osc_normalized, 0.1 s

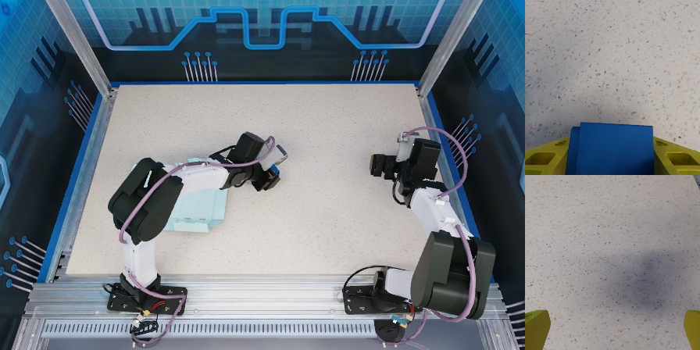R 354 -369 118, 76 -5 -65, -7 -100 0, 89. L 359 -19 48, 39 -54 -75, -82 -57 -1, 41. Camera -164 1 940, 50 0 -87, 0 -100 0

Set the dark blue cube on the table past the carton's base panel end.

[0.000, 0.000, 0.000, 0.000, 0.000, 0.000, -0.92, -0.101, -0.075, -0.015, -0.011, 0.002, -0.001, 1.00]
